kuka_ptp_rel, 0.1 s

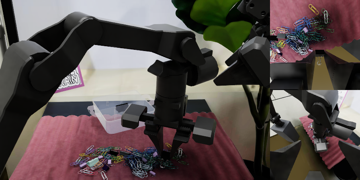R joints -8 45 67 -64 -7 -6, 136 -138 272, 42 61 -67, 82 -57 0, 86. L joints -12 125 108 -74 0 -34, 199 -59 59, -1 1 -100, -47 -89 -1, 16. Camera -287 76 462, 88 -12 -45, -14 -99 0

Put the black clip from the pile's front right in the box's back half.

R: GRIP(86.0)
L: PTP_REL {A1 0.20, A2 -0.15, A3 0.34, A4 -0.55, A5 0.00, A6 0.14}
L: GRIP(7.4)
